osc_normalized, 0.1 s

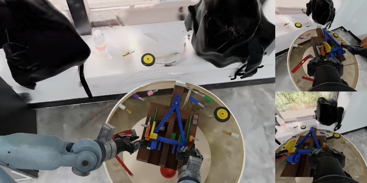R 443 -75 163, 74 10 -66, 14 -99 0, 9. L 372 107 177, 54 -39 -75, -22 -92 32, 28. Camera 129 17 1232, 37 15 -92, 39 -92 0

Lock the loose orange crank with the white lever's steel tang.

[0.000, 0.000, 0.000, 0.000, 0.000, 0.000, 1.00, -0.017, -0.018, -0.005, 0.044, 0.051, 0.038, 0.48]
